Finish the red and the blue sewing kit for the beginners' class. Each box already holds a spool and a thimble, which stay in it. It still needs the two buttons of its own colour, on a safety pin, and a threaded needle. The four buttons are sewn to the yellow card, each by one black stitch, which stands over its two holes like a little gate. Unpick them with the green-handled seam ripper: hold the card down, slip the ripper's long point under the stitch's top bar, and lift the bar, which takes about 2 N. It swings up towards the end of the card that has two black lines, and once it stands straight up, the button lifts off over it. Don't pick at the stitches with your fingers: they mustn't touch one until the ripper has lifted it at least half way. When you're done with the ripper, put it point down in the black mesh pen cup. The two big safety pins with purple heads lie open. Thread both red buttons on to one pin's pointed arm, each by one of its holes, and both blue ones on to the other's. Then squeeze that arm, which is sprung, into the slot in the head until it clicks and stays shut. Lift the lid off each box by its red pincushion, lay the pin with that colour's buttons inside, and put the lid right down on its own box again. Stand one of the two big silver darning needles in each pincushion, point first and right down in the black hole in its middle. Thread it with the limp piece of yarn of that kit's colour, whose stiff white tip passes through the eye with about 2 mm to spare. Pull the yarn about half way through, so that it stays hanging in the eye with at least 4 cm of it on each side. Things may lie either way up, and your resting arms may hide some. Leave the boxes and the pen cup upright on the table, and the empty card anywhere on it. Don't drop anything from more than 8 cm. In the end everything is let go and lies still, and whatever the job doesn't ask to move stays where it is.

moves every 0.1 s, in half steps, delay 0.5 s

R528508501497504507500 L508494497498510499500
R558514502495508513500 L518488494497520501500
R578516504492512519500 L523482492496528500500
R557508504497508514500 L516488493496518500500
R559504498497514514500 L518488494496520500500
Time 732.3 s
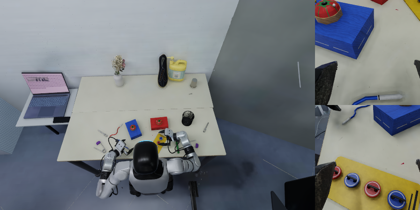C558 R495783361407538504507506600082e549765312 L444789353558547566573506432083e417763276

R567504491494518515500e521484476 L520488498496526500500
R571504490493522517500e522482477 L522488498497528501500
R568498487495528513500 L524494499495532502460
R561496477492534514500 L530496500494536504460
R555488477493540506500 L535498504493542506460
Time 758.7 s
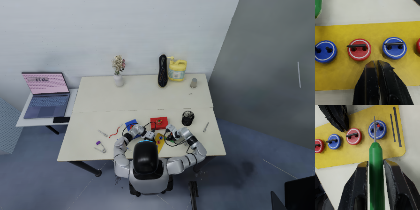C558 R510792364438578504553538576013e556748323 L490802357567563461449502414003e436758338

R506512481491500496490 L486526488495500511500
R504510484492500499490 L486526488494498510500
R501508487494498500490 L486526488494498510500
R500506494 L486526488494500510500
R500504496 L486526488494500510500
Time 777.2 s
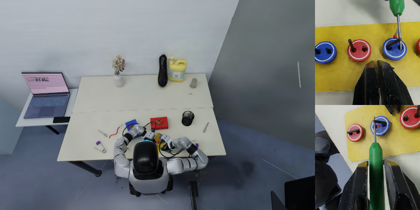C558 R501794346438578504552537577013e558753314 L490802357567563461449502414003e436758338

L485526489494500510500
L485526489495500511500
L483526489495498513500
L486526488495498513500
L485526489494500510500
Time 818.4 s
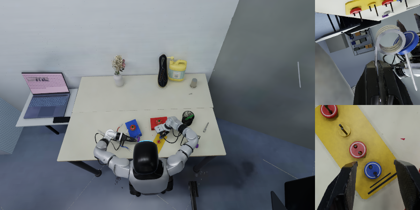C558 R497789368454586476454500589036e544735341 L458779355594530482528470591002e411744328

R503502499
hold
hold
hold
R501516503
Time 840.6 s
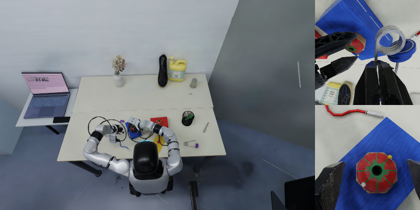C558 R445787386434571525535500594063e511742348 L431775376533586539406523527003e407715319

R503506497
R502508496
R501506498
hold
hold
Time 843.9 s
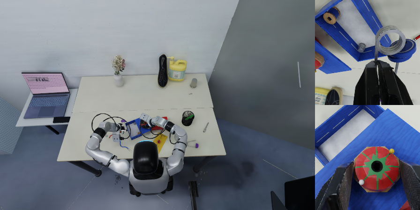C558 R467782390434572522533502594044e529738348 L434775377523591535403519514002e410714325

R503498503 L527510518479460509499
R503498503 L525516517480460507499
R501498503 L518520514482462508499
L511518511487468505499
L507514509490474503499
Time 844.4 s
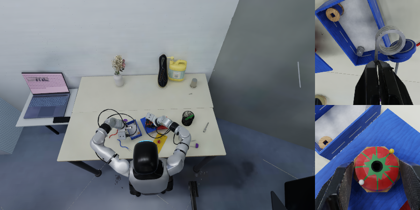C558 R475784391435572523534501594044e534739346 L440776379512595528401513497002e416713332

L503514508492480503499
L502514505492482503499
L502512505495484502499
L502512505495486502499
L502512505497486503499
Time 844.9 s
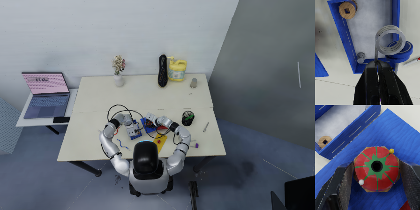C558 R475784391435572523534501594044e534739346 L446780382501599517404506473002e426715340

L500510506497486503499
L496504505497490503499
L494500504499494502499
L493498501
L494498500
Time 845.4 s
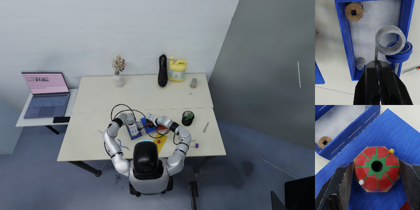C558 R475784391435572523535501594044e534739346 L448784383498599512407502464002e430718343

L493496501
L492496503
L493496501
L497496503
hold
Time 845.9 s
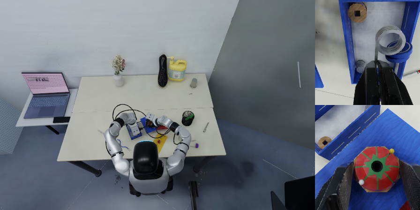C558 R475784391435572523535501594044e534739346 L449785383496599510408501460002e431719344

hold
hold
L504520500
L509538499500504500499
L506538500
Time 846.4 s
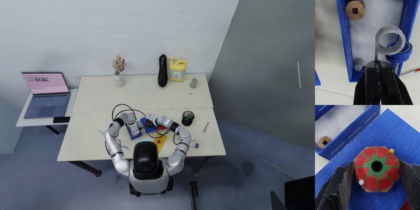C558 R475784391435572523535501594044e534739346 L448785383496599510409501459002e431719344

L500534500
L497532501
L497532501
L496522500
L496518500
L496520498
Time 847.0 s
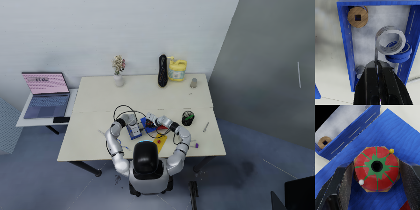C558 R475784391435572523535501594044e534739346 L450789383496599510408501460002e432721345

L496522498
L496522498
L496522498
L496518498
L496512498
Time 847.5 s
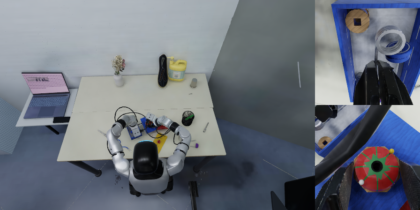C558 R475784391435572523535501594044e534739346 L450794384497599510408501460002e433724346

L496508498
L496508498
L496506498
L497506497
L499504497
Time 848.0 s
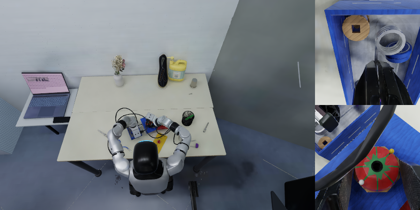C558 R475784391435572523535501594044e534739346 L450797383497599510408501460002e433726346

L499504497
hold
hold
hold
hold
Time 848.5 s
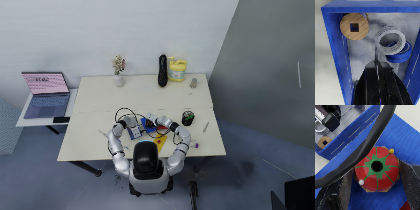C558 R475784391435572523535501594044e534739346 L449798384496599511408501460002e433727346

hold
hold
hold
L500500500500500500514
L500500500500500500513
L502500501500500500509
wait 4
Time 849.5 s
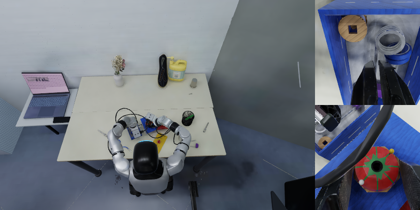C558 R475784391435572523535501594044e534739346 L449798383496599510408501460009e433727346

hold
L498470499
L498440499
L503424497500500496500
L495438491504500484500
L484454487511500474500
L471466486518500466500
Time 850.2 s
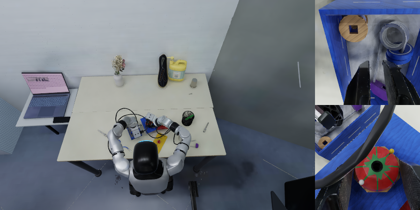C558 R475784391435572523535501594044e534739346 L449798384496599511408500460014e433726346

L477474486520504463500
L473476487520504463500
L475474488521504463500
R474488496 L482480486518506466500
R447474491 L481482488517504470500
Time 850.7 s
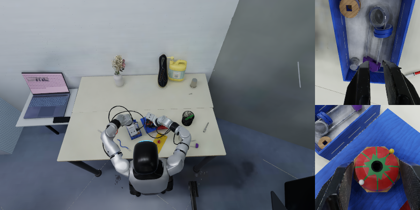C558 R475784391435572523535501594044e534739346 L445785383504599515410510458014e425719341

R432464487 L487484490514506471500
R428474486 L483482493515502474500
R426490485 L481480492515502474500
R425498487 L481480492515502474500
R438508494 L489488495509502482500
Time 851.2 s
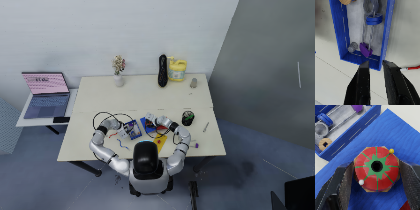C558 R475783391435572524535501594044e534739346 L437781380527592529416537460014e413717330

R448516496 L498492499504502491500
R460520499 L506494502
R468516500 L506496502
R474514500 L508498501
R484510502 L507496503
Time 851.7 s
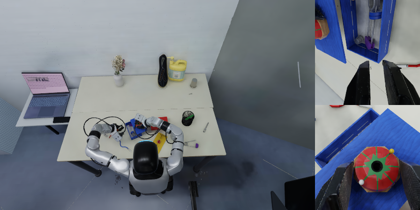C558 R456779387434572522533501594044e521738349 L431778378545581538425557467014e408719323

R492514503 L506498500
R498516504 Le495508496
R497518501
R498522499 L501494503
R498522499 L499496502
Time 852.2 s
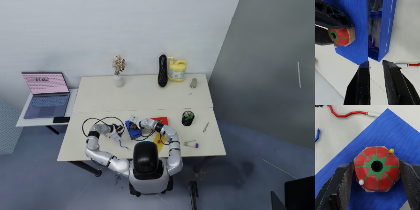C558 R447782386434571522534502594044e513740349 L431777378547579539426559468014e407719323

R496522498
R498516499 L496502500
R500510500
R501506498
R500506496
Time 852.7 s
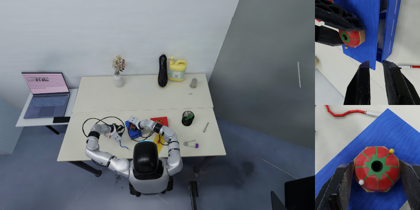C558 R446785386434571524535501594044e511741349 L432777378548579539427560468014e407720323

R500506496
R499504497
hold
hold
hold
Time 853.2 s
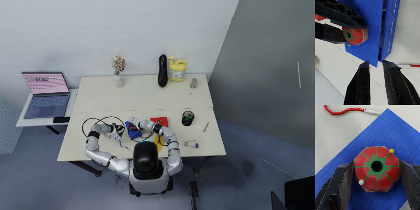C558 R446787387434571524535501594044e511742348 L431777378548579539427560468014e407720323

hold
R501502498
R499506497
R499508497
R499508497
R500508500
R500510500
R499508502
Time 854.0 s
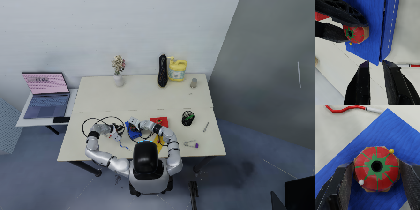C558 R446788386435572523535501594044e510742348 L431777378548579539427560468014e407720323

R500506500
hold
hold
hold
hold
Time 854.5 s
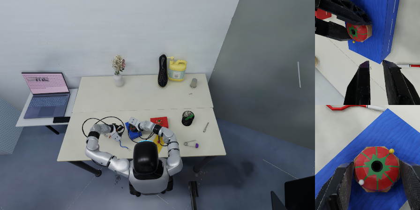C558 R445789386435572524535501594044e510743348 L431777378548579539427560468014e407720323

R500500500500500500519
R501500498500500500519
R501500498500500500517
hold
hold
hold
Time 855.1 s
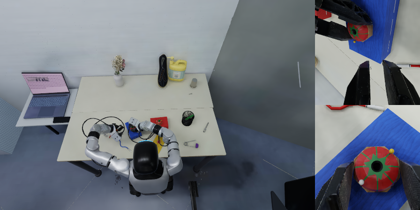C558 R445790386435572524535501594044e510744348 L431777378548579539427560468014e407720323

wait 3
R510472497
R519444495499500497500
R521430491
R533446477495496496500
R553464472493494495500
R564472466494492493500
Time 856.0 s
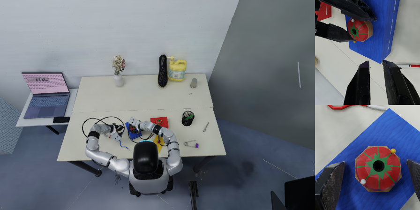C558 R446790386435572524535500594062e511743348 L431777378548579539427560468014e407720323

R544478471495494496500
R547482470495494496500 L518506488492496499523
R556482473495494496500 L535510478482494497523
R573480474496496494500 L548512472474492494513
R546484471495492496500 L536506480481494494500
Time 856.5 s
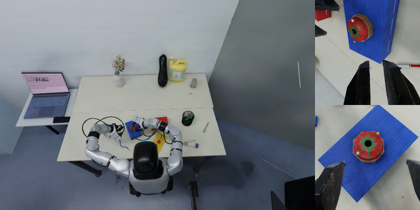C558 R456779384438575523535500594062e521737349 L431777378548579539427560468014e407720323

R547488474495494496500 L539508479481494494500
R557490476495494496500 L540508475478492495500
R574490476494496493500 L550510473474492494500
R553492481496496494500 L539506479479494494500
R551496480496494494460 L537508478478494495500
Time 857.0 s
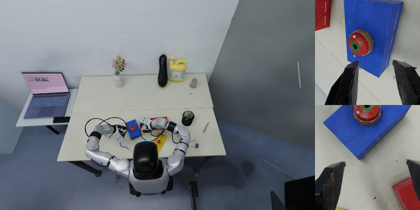C558 R470776379442579519532500595062e533733347 L436779374548582532428557460036e407720323

R563500478497496492460 L540508477478492495500
R579502481497496490474 L548510472474492494500
R551502482498494495494 L537508478480492496500
R553506483498494495500 L537508478478494495500
R561508482497496492500 L540508475476492495500
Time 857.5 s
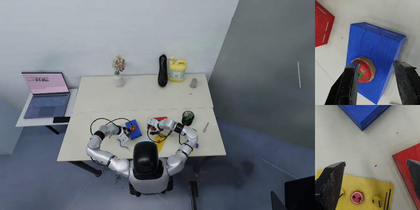C558 R483774374445583514529502596055e544730342 L445781369549585520432552448036e408720325

R579510482497498490500 L548510472474492494500
R555508486499496493500e524500467 L535508478480492496500
R554514483499496493500 L535510478479494498500e506512511
R561514484499496493500 L539510473476494496500e507516514
R574512487501498492500 L549510470473492493500
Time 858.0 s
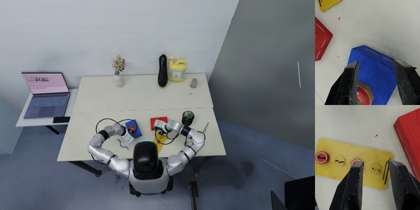C558 R498775370451586511527503596023e551726335 L453783364551586508436544437036e410720328

R553512487500496494500 L538502481481494494500
R556518484500496494500 L537506478480494496500
R561522482499496493500 L540508475477494497500
R576528479499498491500 L547510470472492495500
R559520487500498494500 L536506476478492495500
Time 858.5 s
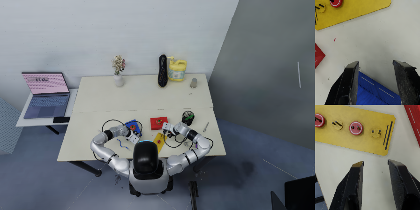C558 R513778365457590508526504597023e558725326 L462786359553585495440534427036e413722332

R560522486500500494500 L535506478480492496500
R565524483499500493500 L541508474478494495500
R578528478499500491500 L547510470474494494500
R563522485500500494500 L537506478480494496500
R555520486500500494500 L530504484482494497500
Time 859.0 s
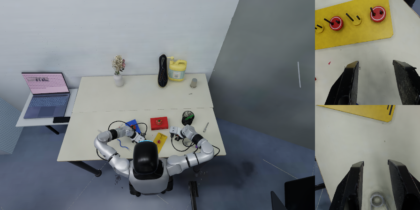C558 R525782361461592506523503597023e561723318 L470788354556582485444524421036e416724336

R549520486 L528502485484494498500
R550520484499502493500 L525502486486494497500
R544516488499502493500 L521502487488496497500
R537512489 L517502490490496498500
R534510490 L514500493492498499500
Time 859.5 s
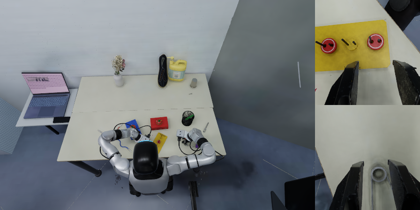C558 R538787357465594506522502598023e562721313 L479791348559576473448511415036e421728340

R530510491 L513500495494498498500
R530510491 L511500494494498498500
R530510491 L512500492
R530508491500504496500 L511498494494500498500
R525506493498504495500 L509498493
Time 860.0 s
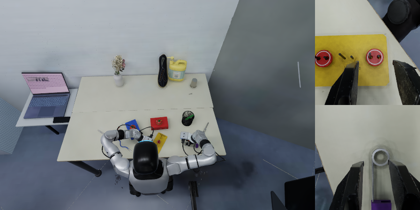C558 R544790355468594505521502598023e562721312 L484792345561572468451503413036e423730341

R518506492 L506498496
R516504493 L503496497
R515504495 L503496497
R513504495 L503496497
R515504495 L502496496
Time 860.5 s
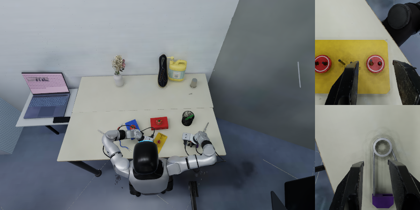C558 R548792353468595505520502598023e562722311 L486793344562571466452500412036e424732342

R510502496 L502496496
R508502497 L502496496
hold
hold
hold
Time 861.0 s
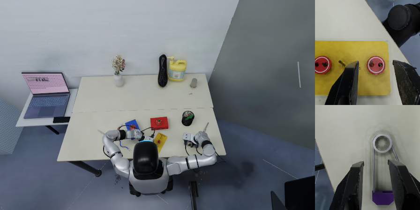C558 R549792353469595505521502598023e562722311 L486793344563570466453500412036e425732342

hold
R502514501500498500500 L503516499
R504526500500496500500 L505528498500502500500
R504530500502494501500 L503536497
R502526501 L501532498501504503500
R501522503 L499528497
R499518502 L498524499
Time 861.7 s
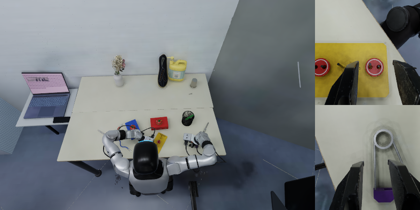C558 R550793353470595505522502598023e562722311 L487792343563570465452500412036e425732342

R500516500 L496524498
R498516499 L497524497
R497518501 L497524497
R497514501 L499520497
R499508502 L499512497
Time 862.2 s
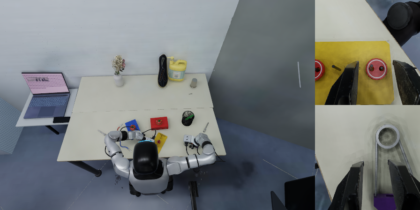C558 R551798352469595504519502598023e562725313 L488798343562570464451500413036e427736343

L497508497
R498502499 L498506495
L498506495
R496502498 L498506495
L498506495
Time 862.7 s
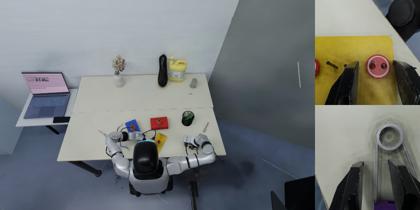C558 R551801352469595504519502598023e562727314 L488801343562570464451500413036e428739343

L499504497
hold
hold
hold
hold
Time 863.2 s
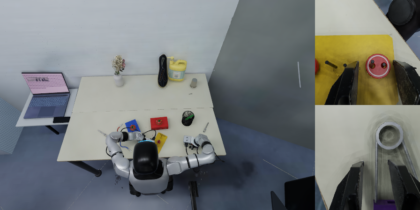C558 R551801352469595504519502598023e562727314 L488802343562570464450500413036e428739343

R500500500498500499478 L500500500500500500464
R500498500498500499478 L498500499500500500464
R499498502500500500491 L500498500500500500476
L500498500500500500476
L500498500500500500476
hold
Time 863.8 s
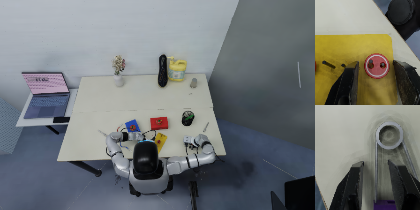C558 R551802352470595504519502598016e562727314 L488802343562570464450499413031e428739343

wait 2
R497468503504496500499 L499486502
R494438504507492499499 L499472502
R495442502507492499499 L500472500
R481462505513482499499 L503466499
R475472507520476499499 L503456499
R473472513527470498499 L513438512499488497490
R471474514529468499499 L523430518500478496490
